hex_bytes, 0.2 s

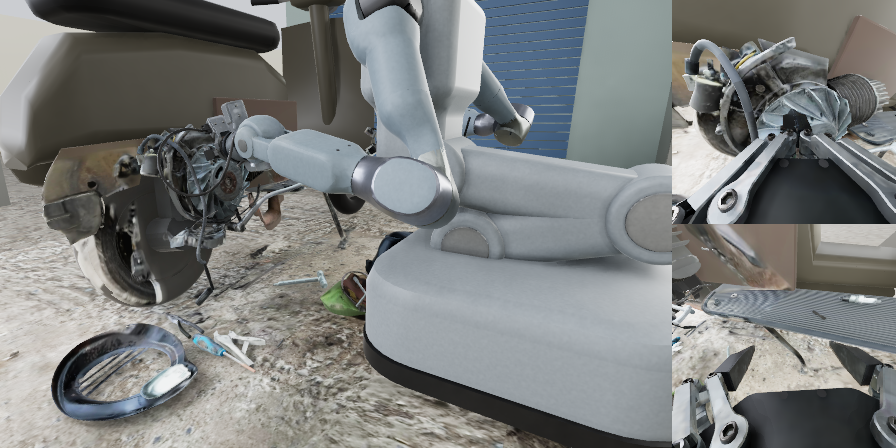R 66 180 1547, -81 58 12, 16 2 99, 101. L -331 97 1020, -63 19 76, 73 -21 65, 0. Camera 551, 0 26 96, 100 1 0

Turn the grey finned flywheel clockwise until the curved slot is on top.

80080080080080080000082E8B8833800800800FFF
